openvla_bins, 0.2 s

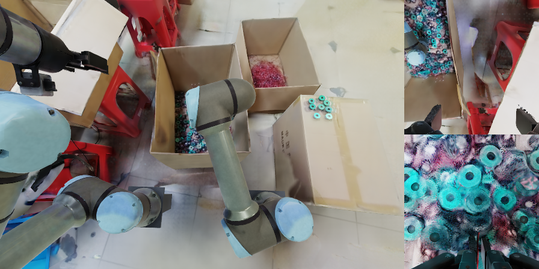R 7 -70 1186, 16 30 94, 14 94 -33, 9. L -306 -179 443, 1 -13 99, -100 -5 0, 87. Camera 1151, -1 -33 -94

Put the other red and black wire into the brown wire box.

128 128 129 128 128 128 27 128 128 128 128 128 128 254
